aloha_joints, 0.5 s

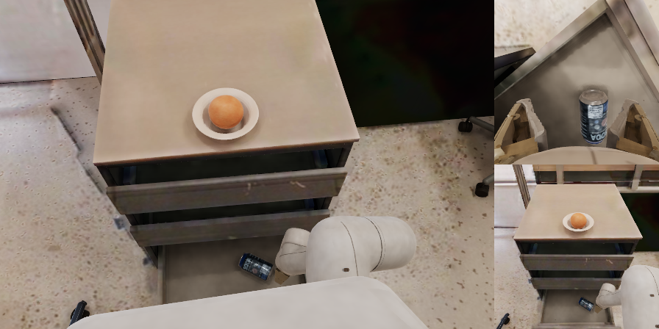R joints -4 68 25 91 -71 27 -161, 544 -208 -549, 14 -5 -99, -77 62 -14, 111. Camera 135 -2 760, 53 -8 -84, -15 -99 0
[-0.074, 1.186, 0.444, 1.585, -1.231, 0.474, -2.808, 0.64]

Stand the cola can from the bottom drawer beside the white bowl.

[-0.061, 1.248, 0.435, 1.542, -1.270, 0.477, -2.802, 0.64]
